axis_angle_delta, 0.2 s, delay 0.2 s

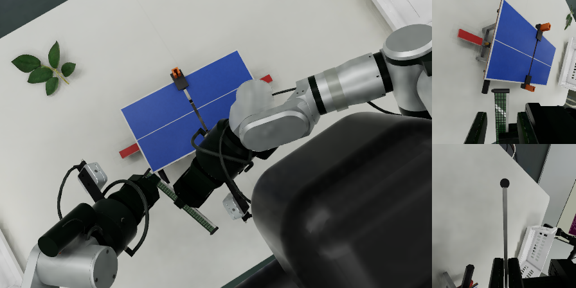R 240 102 142, -14 76 -63, -24 59 77, 3. L 286 144 173, 23 -60 -77, 15 -76 63, 33. Camera 156 80 1167, 13 -9 -99, -56 -83 0

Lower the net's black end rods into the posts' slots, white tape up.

right position: 0.0 0.0 0.0; gripper: 0.0
left position: -0.6 1.5 1.8; rotation: 0.88 -0.45 -0.15 0.6; gripper: 3.3
